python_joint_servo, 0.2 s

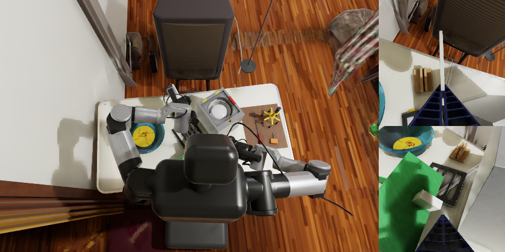R joints -18 -76 61 -125 -14 7 -61, 272 -102 149, 41 73 -55, 87 -50 0, 0. L joints -86 48 -82 -114 38 86 -34, 482 104 264, 69 13 -71, 39 -89 22, 5. Camera -45 28 1403, 31 1 -95, 2 -100 -1
right.servo_j([-0.316, -1.321, 1.072, -2.188, -0.237, 0.128, -1.067])
right.gripper.move(0.000)
left.servo_j([-1.501, 0.835, -1.439, -1.982, 0.672, 1.496, -0.594])
left.gripper.move(0.005)

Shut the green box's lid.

right.servo_j([-0.332, -1.318, 1.082, -2.220, -0.240, 0.153, -1.069])
left.servo_j([-1.502, 0.930, -1.376, -2.057, 0.717, 1.413, -0.584])
left.gripper.move(0.000)
